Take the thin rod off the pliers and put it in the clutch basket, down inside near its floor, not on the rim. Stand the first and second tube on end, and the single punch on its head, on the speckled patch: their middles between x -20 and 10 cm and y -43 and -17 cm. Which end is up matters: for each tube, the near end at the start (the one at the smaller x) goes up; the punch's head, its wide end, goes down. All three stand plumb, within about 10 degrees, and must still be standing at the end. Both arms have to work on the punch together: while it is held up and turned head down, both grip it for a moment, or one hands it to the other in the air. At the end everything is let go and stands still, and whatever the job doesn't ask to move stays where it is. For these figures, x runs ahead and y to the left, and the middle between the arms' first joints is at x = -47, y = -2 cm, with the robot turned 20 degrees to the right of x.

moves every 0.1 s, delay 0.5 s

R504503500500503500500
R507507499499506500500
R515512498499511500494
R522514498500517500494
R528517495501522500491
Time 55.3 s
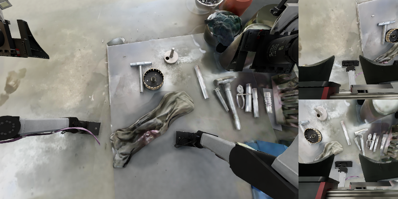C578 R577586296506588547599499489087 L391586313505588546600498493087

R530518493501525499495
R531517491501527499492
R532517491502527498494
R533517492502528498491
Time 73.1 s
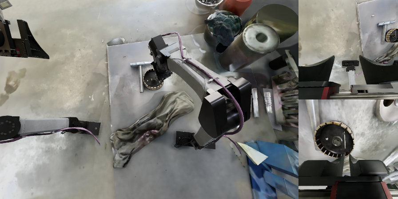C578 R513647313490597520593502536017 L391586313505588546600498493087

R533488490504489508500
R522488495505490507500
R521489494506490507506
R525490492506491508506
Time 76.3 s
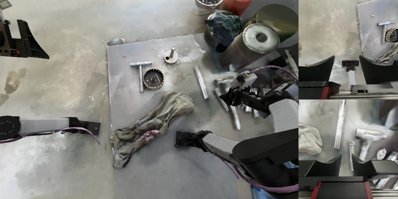C578 R597645287468573561592508538036 L391586313505588546600498493087

R503500503506498499500
R500498504505497500500
R499497505505497500500
R499497505504497500500
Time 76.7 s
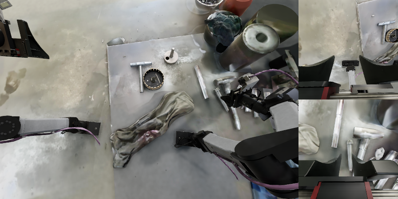C578 R599646286469571564592506538036 L391586313505588546600498493087

R499497504504498500500
R499497504504498500500
R499497504503498500500
R500498503
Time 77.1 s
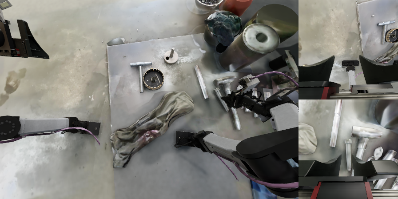C578 R600647286470569566592504538036 L391586313505588546600498493087

R500499502
hold
R501498501
hold
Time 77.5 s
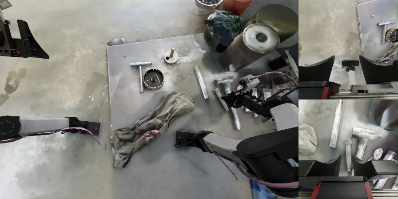C578 R600647287469568567592503539036 L391586313505588546600498493087

hold
hold
hold
hold
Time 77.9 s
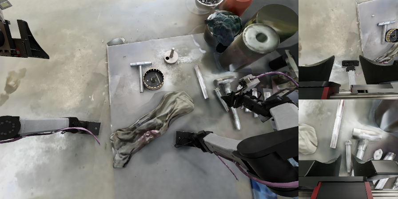C578 R600647287468567567591503540036 L391586313505588546600498493087

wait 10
R500510505
R500517508500499500500
R498520507
R492524501497500504500
R491524497497500504500
R489525494496501505500
R488523494496500505500
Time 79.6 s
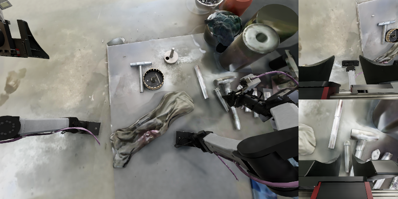C578 R602647289470566569591499541036 L391586313505588546600498493087

R489520494497500504500
R489520494497500504500
R489520494497500504500
R489520494497500504500
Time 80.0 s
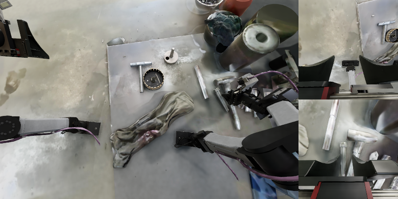C578 R604651291470566569591497541036 L391586313505588546600498493087

R489519493496500504500
R488520491495501504500
R489520490494501504500
R489519490494501504500
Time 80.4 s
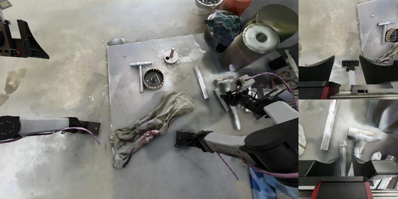C578 R603654291470566569591498541036 L391586313505588546600498493087

R489519490494500503500
R489519490494500503500
R490519490494500503500
R490518489493500503500
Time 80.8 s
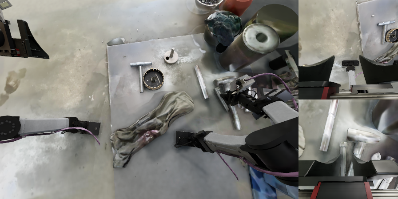C578 R603654292470564571591497541036 L391586313505588546600498493087

R491518489493501503500
R491518489493501503500
R495506495497500501500
R500493500500500500500
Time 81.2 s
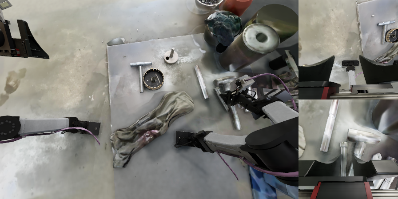C578 R603655292470563571591497541036 L391586313505588546600498493087

R496491500500500497500
R493489500500501494500
R490490500500502492500
R487495497499503493500
R489504495498503496500
R493509495498503499500
R496511496
R496511497
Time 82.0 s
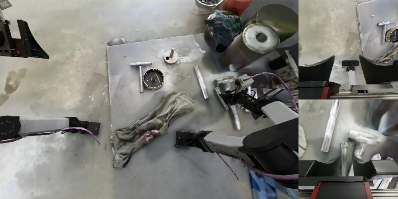C578 R602653293471564571591494542036 L391586313505588546600498493087

R495511497
R495512496498501502500
R496513497498501502500
R496513497498501502500
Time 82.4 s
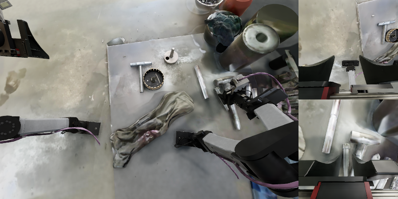C578 R600654292476566572591489541036 L391586313505588546600498493087

R496513497498501502500
R495510497498500503500
R495508496498500503500
R495505497
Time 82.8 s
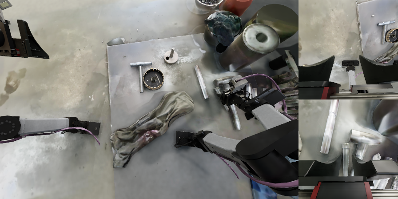C578 R600656293477566572591487540036 L391586313505588546600498493087

R496503497
R496503497
R496503498
R496503498
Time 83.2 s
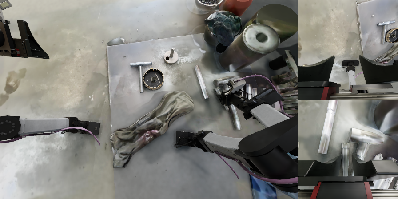C578 R601658293477566572591488540036 L391586313505588546600498493087

R496503498
R497502498
R498501499
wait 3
R499500500500500500464
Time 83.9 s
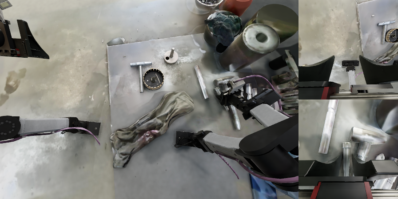C578 R600659292477566571591489540036 L391586313505588546600498493087

R499500500500500500464
R499500500500500500479
R499500500500500500478
R499500500500500500478
R499494499
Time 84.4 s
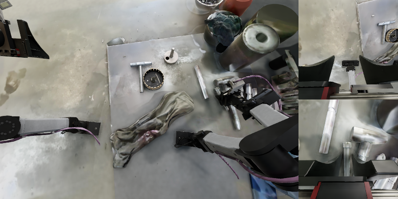C578 R600659292476566571591490540036 L391586313505588546600498493087

R498489498
R499473497
R501459499
R509455505505500494490
R513445516507502495490
R508441519505503500490
R505447518505503501490
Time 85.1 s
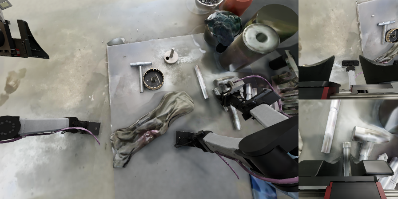C578 R597659290474567569591494540023 L391586313505588546600498493087

R500455522503504504490
R493461523500506509490
R487464525497507513490
R486468525495509516490
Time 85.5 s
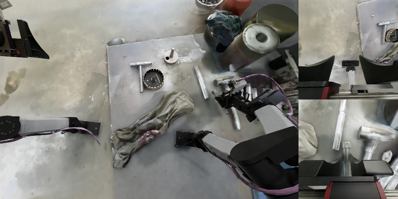C578 R593652287470570565592503539023 L391586313505588546600498493087

R485472525493510517490 L507502500501503500500
R483473525491510518490 L514504500502505500500
R482473525490511517490 L526506500504510500500
R482473526490511517490 L535505499506513499500
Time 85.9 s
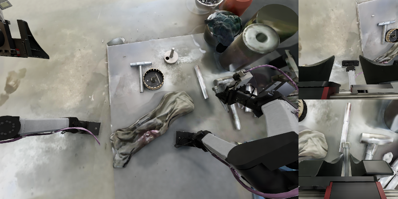C578 R589643290465570562592515536023 L391586313505588546600498493087

R484475524490511515490 L540505497508515499494
R485476523491510514490 L542506497507515498494
R489478521493509511490 L538506496506514498500
R489478521494509510490 L538507497505513497500
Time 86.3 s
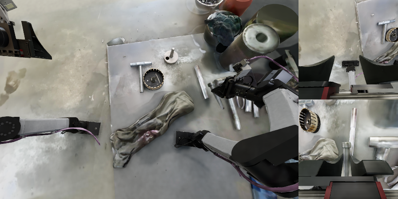C578 R581639294455571555589537525023 L393588314506589546599498490087

R488479521493509510490 L540508497506514497500
R488479520493508510490 L539507496506514497500
R487481520493508510490 L539507495505513496492
R487481521493508509490 L540507496505513496492
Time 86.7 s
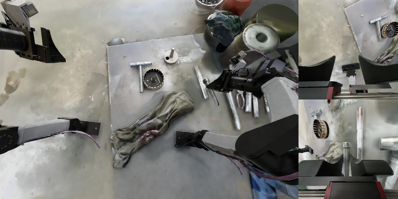C578 R574637298448571547583554510023 L406591314515585551596499472082

R486481521493508509490 L541508496505514496500
R486481521492508509490 L542508496505513495500
R486482521492508509490 L542508496505513495500
R486482521491508509490 L543508495505513495500
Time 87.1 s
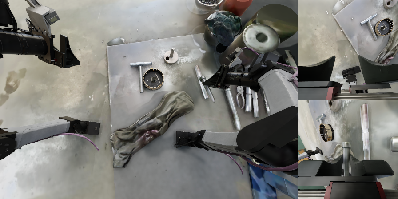C578 R569636302444571542577563497023 L419595314525581553590500457080

R491482518496507506490 L529505494503509496500
R491483518496507506490 L528505495502508496492
R489483519495507506490 L534506497503509495492
R486483521492507507490 L542509497504511495500
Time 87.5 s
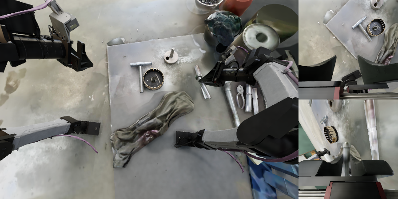C578 R564635305440571535571568483023 L433598315536577553583499444075

R490484518495506506490 L530510496501508497500
R491484519495506506490 L530514497500508498500
R489484519494507506490 L535514499501508497500
R485485521492507507490 L543516498502510496500
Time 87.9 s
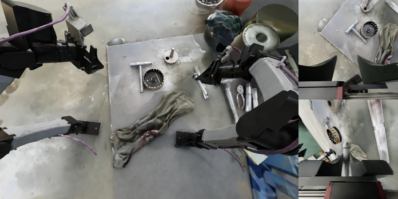C578 R560635306437571531566570472023 L442600315544573552577499436071

R489485518496506505490 L529515496500507498500
R489485519495507505490 L529515497500506498493
R487484520493508506490 L535513499501507496493
R484485521492508506490 L539515499501508496495
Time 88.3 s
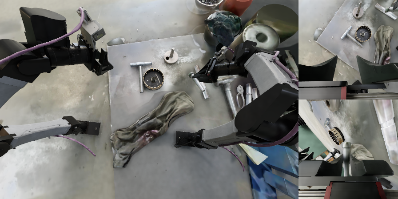C578 R556635309434571525560569459023 L455602315553567551569500428067

R482487520489509506490 L539520498500508497500
R480487521487509507490 L541519499500507497500
R484486521490509506490 L535516498500506497500
R482487522489510506490 L535516500500506497494
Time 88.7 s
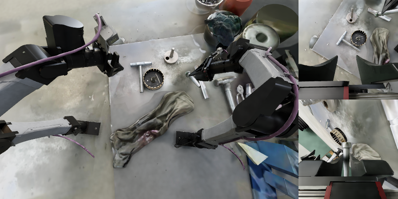C578 R552635311433571520555566449023 L464605315559564549564500423065

R479486523486511506490 L538514503501506496494
R483485521490509505490 L529513501500505497500
R481486521489509505490 L530512503500504497500
R480486522486511505490 L533505507502504495500
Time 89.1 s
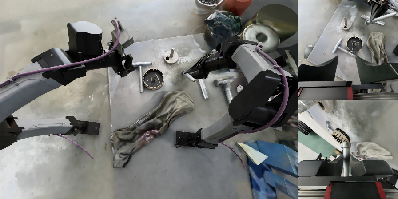C578 R545636314431571512548558434023 L479609316567558546557499418060

R475487525484512504490 L537507509502504494495
R473488525482512504490 L537507511502503494495
R481486521488510503490 L526500507502503496500
R484486521490510503490 L523498506502502496500
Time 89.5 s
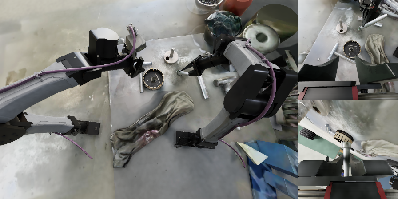C578 R540637317430571506542547422023 L488614317570556544553499415055

R485485520491510503490 L524495508503502495500
R484486520491509503490 L525496509502502495500
R487486516494507503490 L519499505501502497500
R489486516496506503490 L517498504501502497500
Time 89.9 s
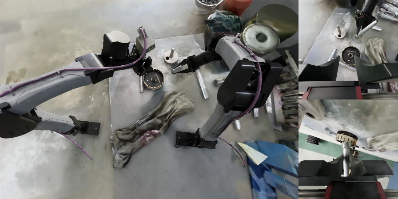C578 R532638321429570496533528410023 L498619320574552543551498414051

R490485516497505503490 L517495504502502496500
R490485516498505503490 L518495504502502496500
R489485515499504503490 L517497503501502496500
R490485514499504503490 L516497503501502497500
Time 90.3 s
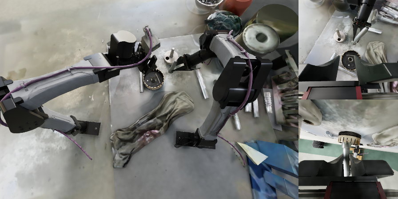C578 R528639324429570491526514404023 L503620323576549543550499414051

R490485515499504503490 L516496503501502497500
R491485514499504503490 L516495503501502497500
R493485513501503503490 L514495502501502497500
R495484512503503504490 L512495500501502497500
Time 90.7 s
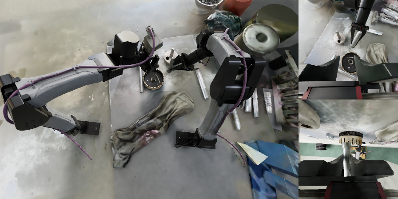C578 R526640326429570488522505403023 L506621325576547544550499413051

R496484511504502504490 L510494499501502497500
R497484511505501504490 L510494499501502497500
R497484511505501504490 L509495499501502498500
R497484511505501504490 L509496499
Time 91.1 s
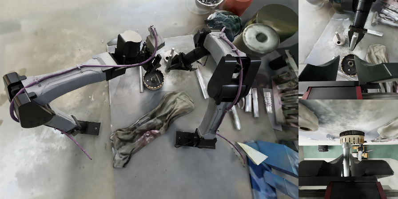C578 R523640327429569486519499402023 L508622326577547543550498413051

R497486508504501504490 L507497499
R497489505503501504490 L504498499
R498492503502500503490 L502498500
R499494502 L501498500
